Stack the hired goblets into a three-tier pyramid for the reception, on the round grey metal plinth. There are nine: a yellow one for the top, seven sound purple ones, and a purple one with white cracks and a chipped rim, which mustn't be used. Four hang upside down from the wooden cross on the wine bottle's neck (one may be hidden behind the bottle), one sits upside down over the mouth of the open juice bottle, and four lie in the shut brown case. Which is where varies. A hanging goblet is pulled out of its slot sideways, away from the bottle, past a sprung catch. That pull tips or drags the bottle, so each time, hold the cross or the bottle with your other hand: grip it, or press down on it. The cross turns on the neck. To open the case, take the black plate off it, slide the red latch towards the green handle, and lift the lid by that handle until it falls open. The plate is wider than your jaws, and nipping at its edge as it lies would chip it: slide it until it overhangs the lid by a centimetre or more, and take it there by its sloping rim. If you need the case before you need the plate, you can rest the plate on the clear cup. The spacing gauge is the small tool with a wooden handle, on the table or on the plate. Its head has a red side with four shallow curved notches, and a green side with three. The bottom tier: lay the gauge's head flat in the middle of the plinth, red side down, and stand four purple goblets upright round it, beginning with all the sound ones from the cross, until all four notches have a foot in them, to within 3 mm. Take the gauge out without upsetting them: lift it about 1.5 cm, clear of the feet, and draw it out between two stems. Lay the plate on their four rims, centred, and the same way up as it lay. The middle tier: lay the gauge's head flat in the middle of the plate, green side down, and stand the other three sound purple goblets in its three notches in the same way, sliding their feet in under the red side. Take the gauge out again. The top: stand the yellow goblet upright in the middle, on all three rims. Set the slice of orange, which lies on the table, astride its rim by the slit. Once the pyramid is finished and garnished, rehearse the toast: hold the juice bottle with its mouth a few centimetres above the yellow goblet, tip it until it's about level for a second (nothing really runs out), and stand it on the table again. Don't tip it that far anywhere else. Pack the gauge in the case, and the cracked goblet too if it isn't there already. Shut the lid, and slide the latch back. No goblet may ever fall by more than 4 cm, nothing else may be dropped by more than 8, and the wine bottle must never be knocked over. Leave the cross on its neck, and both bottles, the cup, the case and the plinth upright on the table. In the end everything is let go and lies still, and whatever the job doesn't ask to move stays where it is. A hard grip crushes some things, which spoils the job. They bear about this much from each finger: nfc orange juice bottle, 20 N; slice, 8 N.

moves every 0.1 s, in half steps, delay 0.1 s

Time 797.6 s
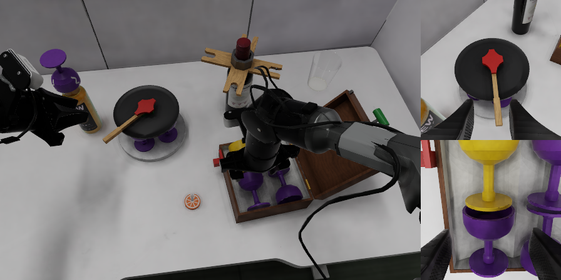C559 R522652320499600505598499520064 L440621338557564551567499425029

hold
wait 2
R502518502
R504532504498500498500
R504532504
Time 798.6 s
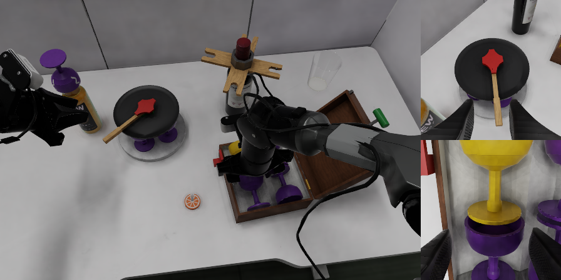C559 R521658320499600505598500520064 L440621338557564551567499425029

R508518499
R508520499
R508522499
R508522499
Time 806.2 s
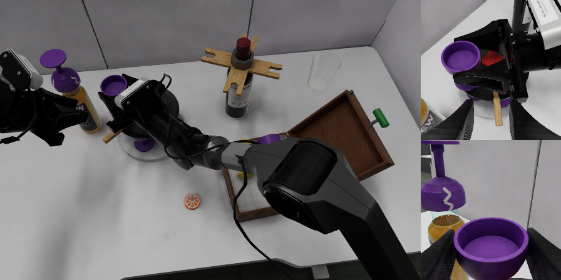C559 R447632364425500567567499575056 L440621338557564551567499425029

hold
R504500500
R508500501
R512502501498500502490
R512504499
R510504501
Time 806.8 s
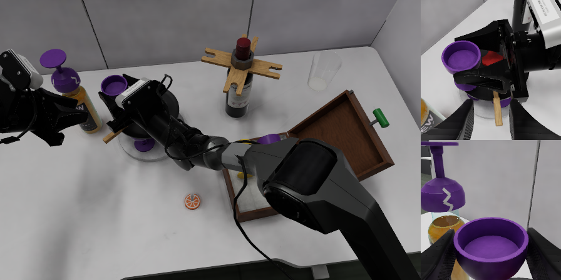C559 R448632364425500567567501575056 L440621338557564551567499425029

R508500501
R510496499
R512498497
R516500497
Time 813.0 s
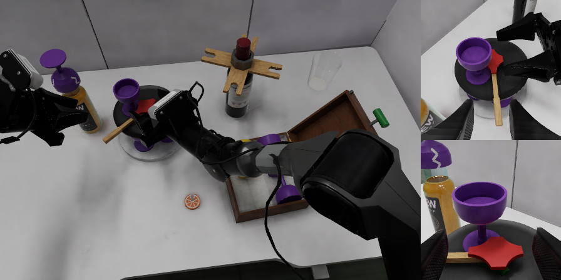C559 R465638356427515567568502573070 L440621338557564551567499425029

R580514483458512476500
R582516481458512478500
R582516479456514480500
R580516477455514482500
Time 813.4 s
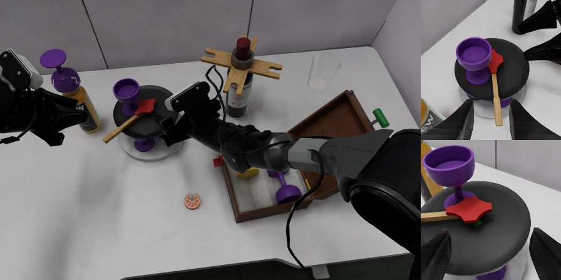C559 R479641353437544564574507567065 L440621338557564551567499425029

R580516479453516484500
R580514479453516484500
R580514479453518486500
R578510479455518486500
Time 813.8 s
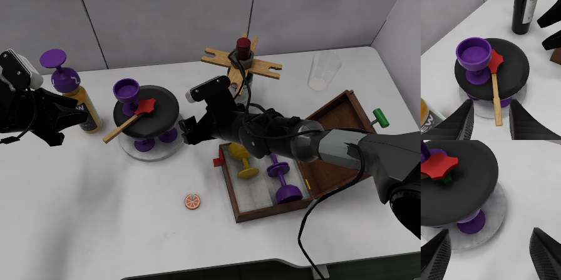C559 R493644350449566555580513559065 L440621338557564551567499425029

R574504483457520488500
R572502484457520488500
R574502483457520488500
R574504483457520488500
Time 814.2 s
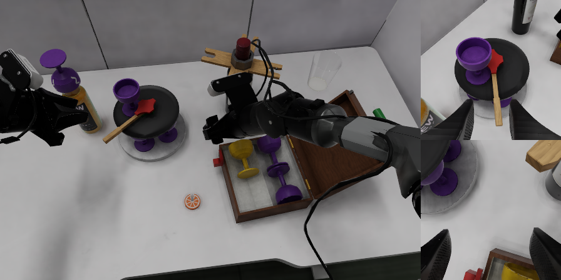C559 R507647346461582541587518546065 L440621338557564551567499425029

R576504481457518486500
R574502481457518486500
R547500486471514491500
R541506490473512491500
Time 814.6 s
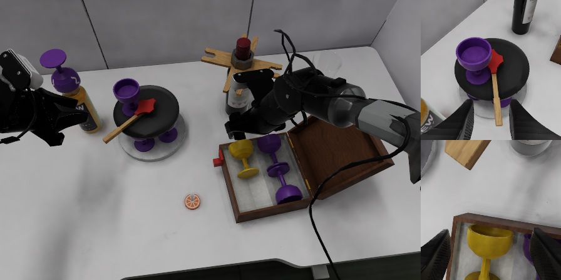C559 R520648344472593524593519533065 L440621338557564551567499425029

R539510493475510492500
R541510494475510490500
R533508495481508492500
R526506498485506493500
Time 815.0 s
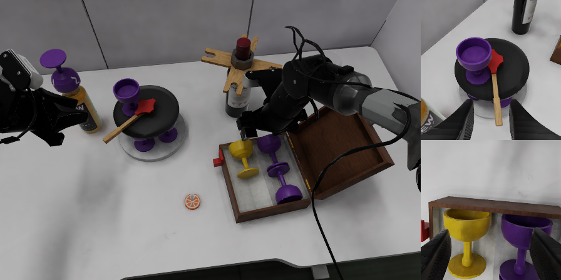C559 R527649342478597513595518525065 L440621338557564551567499425029

R522508502489502493500
R520506504491502493500
R518506504491502493500
R516506503490502495500
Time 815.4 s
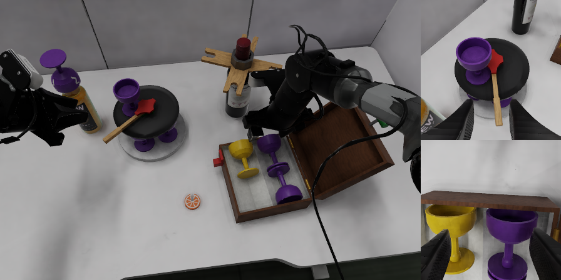C559 R530651342482598508596516523065 L440621338557564551567499425029

R516506503492502495500
R516506503492502495500
R510504503494502495500
R504502502
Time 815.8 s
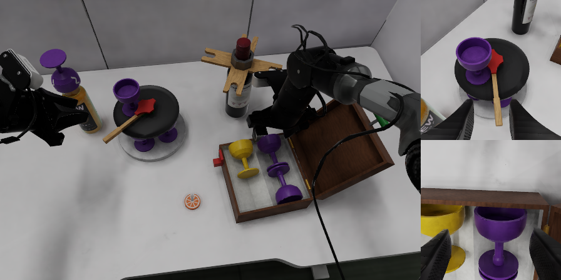C559 R533652343485599503597514521065 L440621338557564551567499425029

R502500502
hold
R498498504
hold
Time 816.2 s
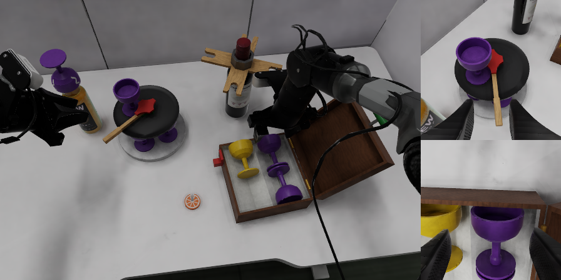C559 R534652343486599502597514521065 L440621338557564551567499425029

hold
hold
hold
hold
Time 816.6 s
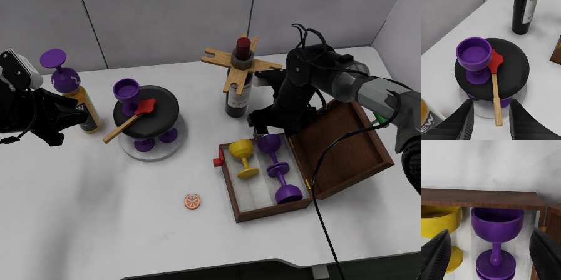C559 R534652343486599502597514520065 L440621338557564551567499425029

R500516500500500504500
R502532500
R502530500497500506500
R498534500
R494530501
R494530501
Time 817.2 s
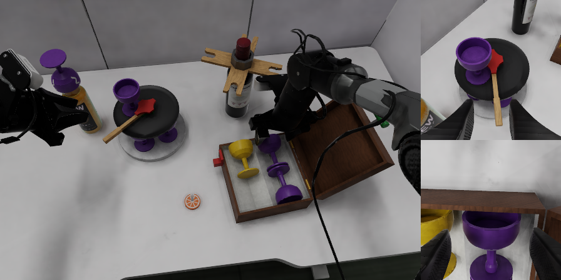C559 R535656343485599500597514520065 L440621338557564551567499425029

R494522499
R496520500
R496520500
R496522500
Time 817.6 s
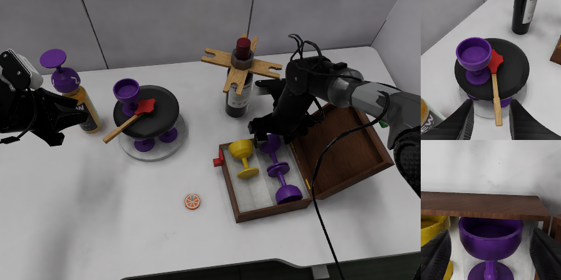C559 R535660343485599500597515520065 L440621338557564551567499425029

R496524500
R496520502
R496514502
R496508500
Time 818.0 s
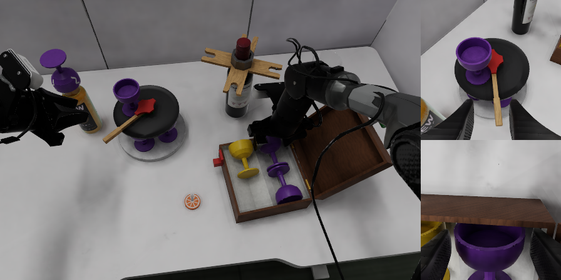C559 R534662343485599500597515520065 L440621338557564551567499425029

R496508500
R498506500
R498504500
hold
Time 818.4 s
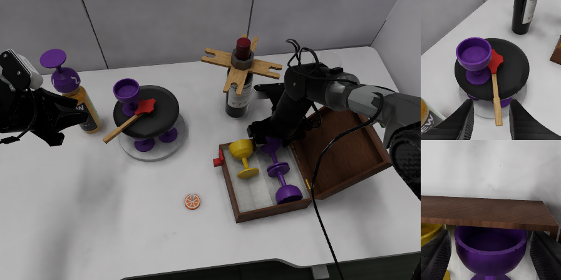C559 R534663343484599500597515520065 L440621338557564551567499425029

R500502500502500500480
R500502500500500500480
R500500500500500500489
R500500500500500500490
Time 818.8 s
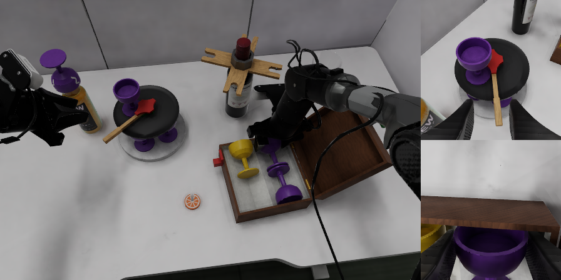C559 R534663343484599500597516520055 L440621338557564551567499425029

R500500500500500500490
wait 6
R500486500
R500472500
R500450498
R500430500
R500406500
R498394500504500500490
R476392500513498507490
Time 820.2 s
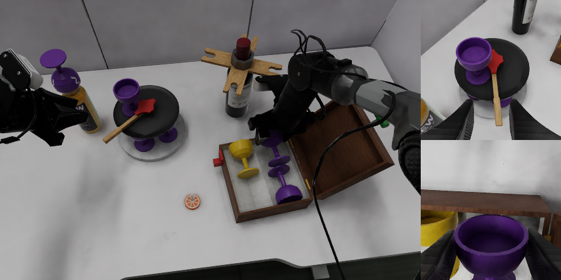C559 R534656343483599500596517521055 L440621338557564551567499425029

R454396500525494514490
R436404500534492519490
R426406499540490524490
R426414499542490526490
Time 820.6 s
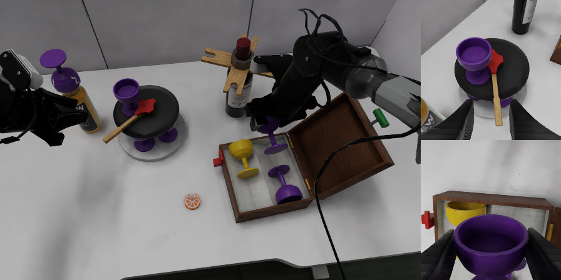C559 R528640343476596512594520526055 L440621338557564551567499425029

R428418497544490526490
R434424500546490522490
R436430502548490520490
R439440510549492518490
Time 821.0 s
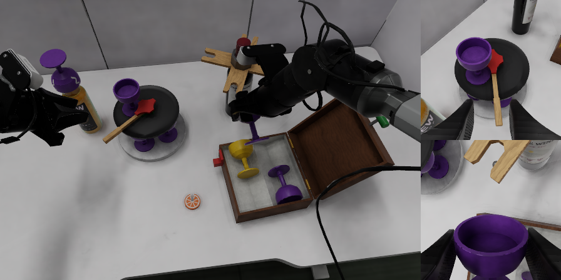C559 R517629343464588531590525536055 L440621338557564551567499425029

R442446517551492517490
R445456531551492515490
R444462539553492515490
R441466551553490515490
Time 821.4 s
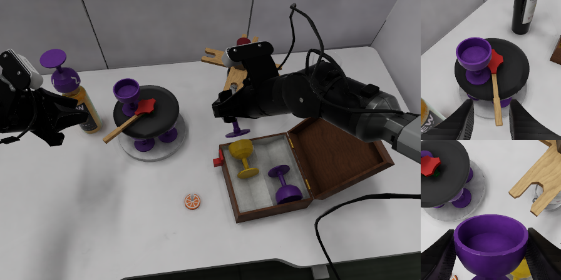C559 R508624346455574549586521547055 L440621338557564551567499425029

R435470556551490515490
R430478560549488514490
R426480562549486516490
R446480541535490513490
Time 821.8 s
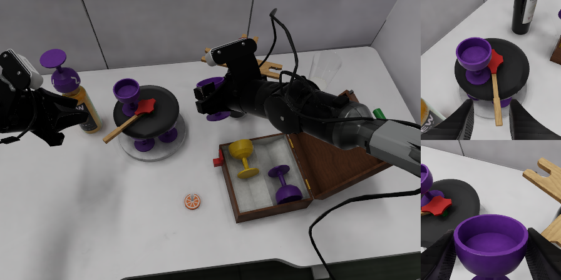C559 R498623355447556564582514555055 L440621338557564551567499425029

R446478543537488515490
R437474549541486518490
R446474537533488515490
R444474537533486517490
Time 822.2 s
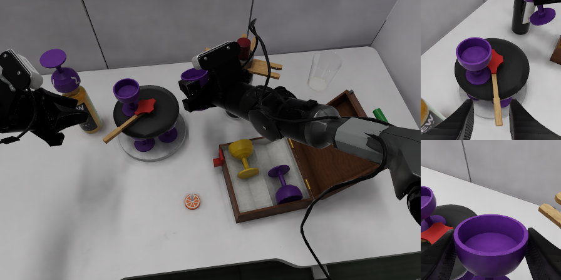C559 R490624362441541569578509562055 L440621338557564551567499425029

R438474541538482522490
R430478544544478526490
R434484540542476528490
R455480526530482521490
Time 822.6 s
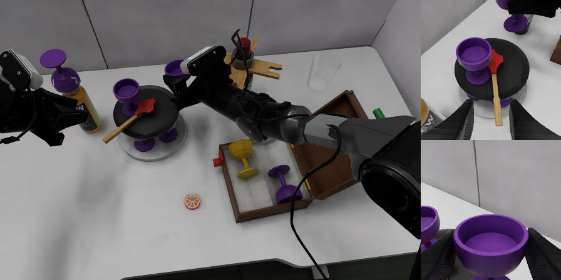C559 R483626368433526569573505569055 L440621338557564551567499425029

R462478517526484520490
R465478513526484520490
R473476510522486518490
R480486504517490514490
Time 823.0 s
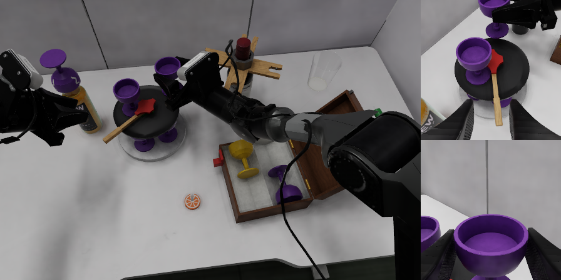C559 R476629372425509565565501576055 L440621338557564551567499425029

R486490501511492511490
R488486501509494509490
R490488499507496507490
R490488499508498505490
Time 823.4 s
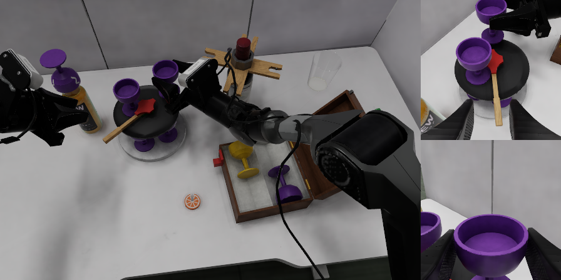C559 R475631372423504563563501578055 L440621338557564551567499425029

R490488499508498505490
R490490497508498505490
R490490497505498507490
R492486499505498507490
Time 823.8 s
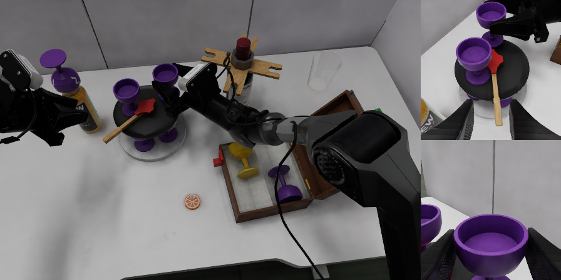C559 R474634372422504563563500578055 L440621338557564551567499425029

R492482499505500507490
R494480499506500505490
R494478499506500505490
R492478499504498504490
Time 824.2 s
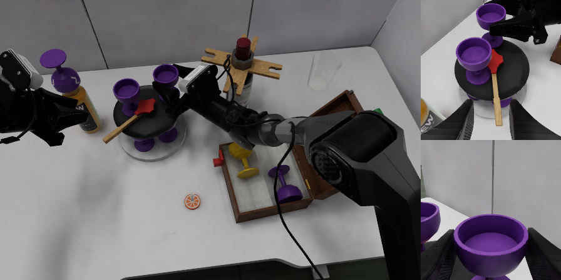C559 R474634372422503563563500578055 L440621338557564551567499425029

R492478499504498504490
R492480497
R494482497
R496488498
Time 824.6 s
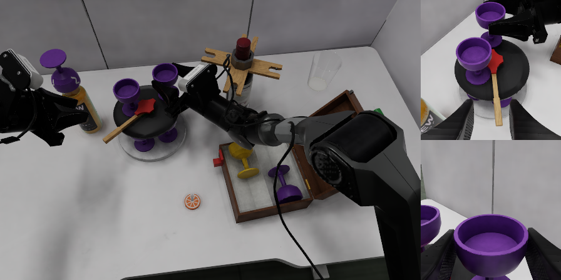C559 R474634372422502563563500578055 L440621338557564551567499425029

R498490500
R500492500
R500494500
R500496500
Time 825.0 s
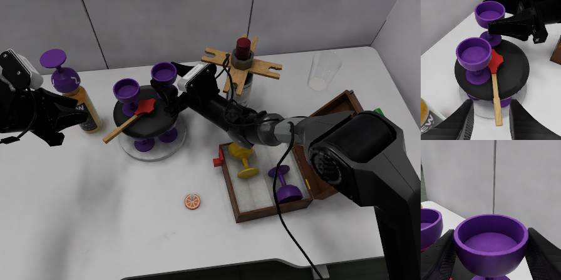C559 R474633372422501563563500578055 L440621338557564551567499425029

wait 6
R498502498
R494506495
R493508493
R493512493500500502490
R496512498
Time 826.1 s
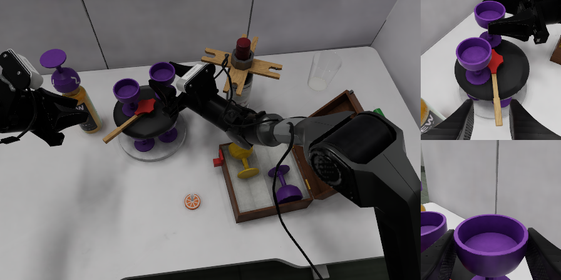C559 R472632371421500562562500579055 L440621338557564551567499425029

R500514500
R498518498
R496518496
R493518493
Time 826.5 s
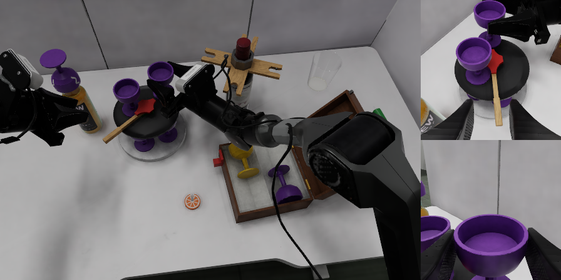C559 R472631371421498562562501579055 L440621338557564551567499425029

R493520491
R493522491
R495522491
R493524489
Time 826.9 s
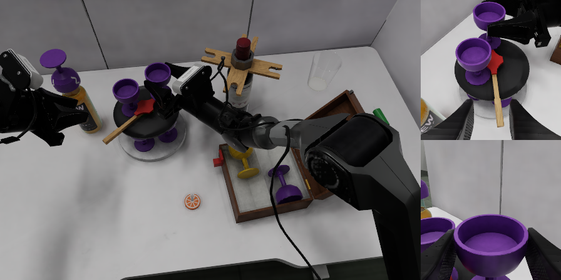C559 R470631370422498562562501579055 L440621338557564551567499425029

R493528489
R493530489
R493532487
R495532489
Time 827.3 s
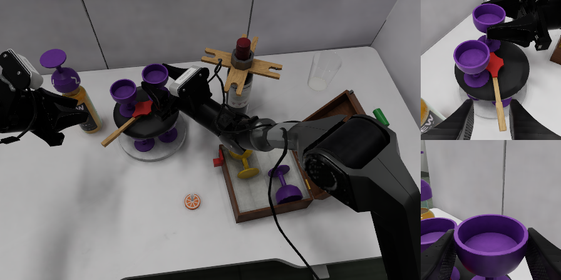C559 R469631369422497562562501578055 L440621338557564551567499425029

R499532492496500496490
R500530496496500496490
R500530496496502496490
R500530496496502496490
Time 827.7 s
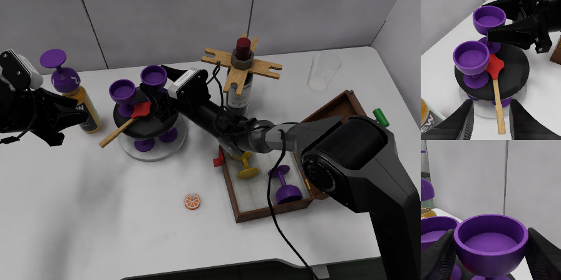C559 R469631368422497562562501578055 L440621338557564551567499425029

R500528496496500496490
R502524496496500496490
R502514498
R502506500
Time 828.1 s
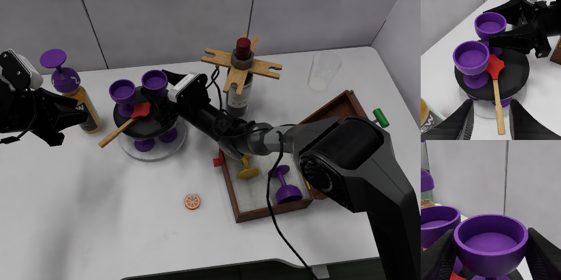C559 R469634368422499562562501578055 L440621338557564551567499425029

hold
hold
R500502500 L493514505501490514471
R498502498 L485528509500482526471
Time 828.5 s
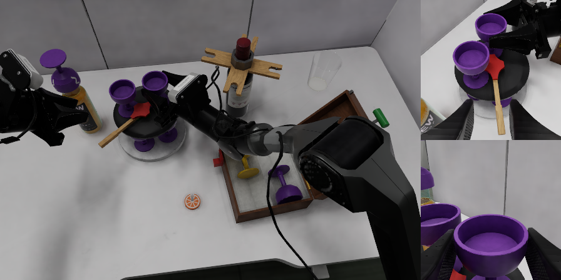C559 R469635368422499562562501578055 L440621338557565551567500426022

R498504496 L475538512501472536485
R498504496 L469542511503468538500
R498504498 L467540507507466539500
R500502498 L465536505510466539500
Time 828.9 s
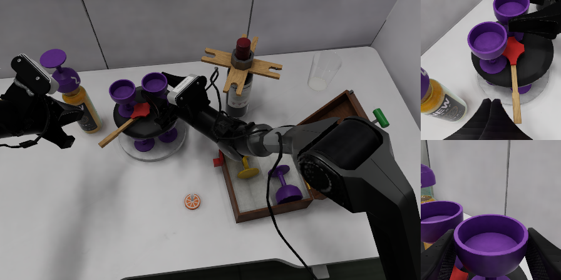C559 R468635367421500562562500579055 L437626340537573558574514435000

R500502500 L466536499517470536500
L468536495521472534500
L475536490522480526500
L483532488522486518500
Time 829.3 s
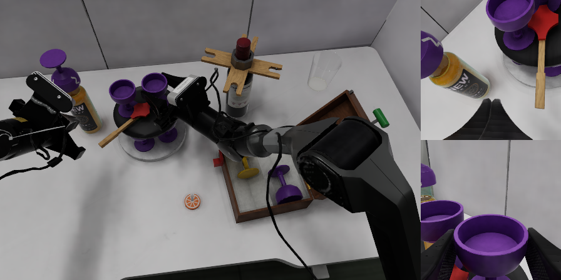C559 R468635367421499562562500579055 L432633339512574566579533449000

L491530489521494510500
L495530488520498504500
L497528488516500497500
L503522492512504495500
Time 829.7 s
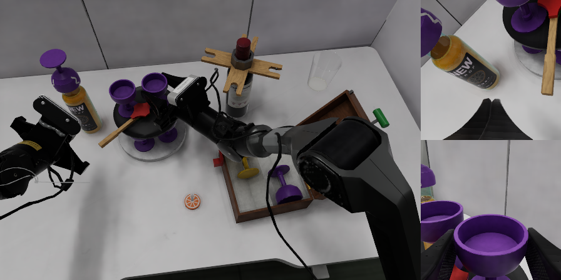C559 R468635367422499562562500578055 L430638337504569573579542456000

L509526491511508491500
L513536487508512483500
L518544484506516474500
L526542482503522466500
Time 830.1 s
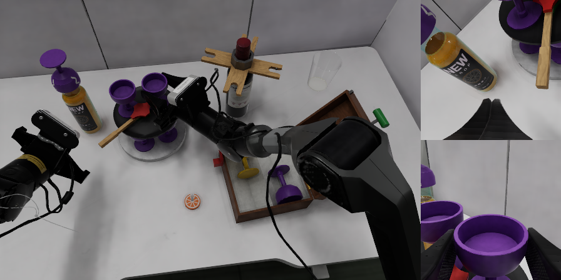C559 R468635367422499562562501578055 L430642335509563577579542456000

L534534483502528460500
L537524485498528454500
L538520483496530451500
L534514481494530451500
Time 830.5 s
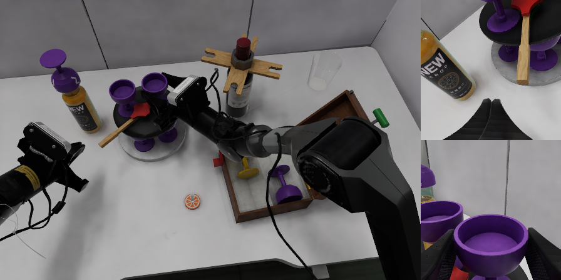C559 R468635367422499562562501578055 L432646333527558577580530449000

L530506481492530453500
L527502488494526459500
L525502492493524465500
L522506498496516476500
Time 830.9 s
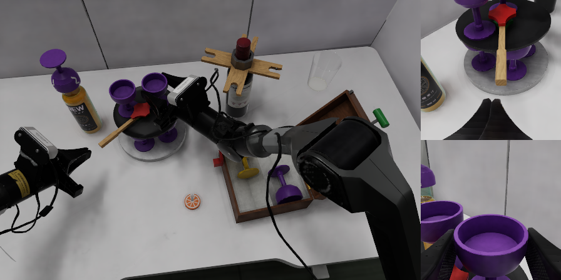C559 R468635367422499562562501578055 L436648331552551568576507436000

L520508502497510486500
L520508506499504492500
L519508508501502494500
L515506507
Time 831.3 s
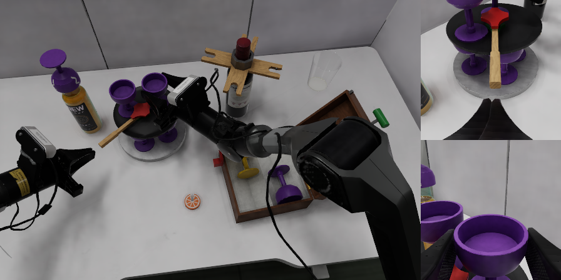C559 R468635367422499562562501578055 L438650332558548565574501433000

L512504505
L508500503
L508500501
L508500501
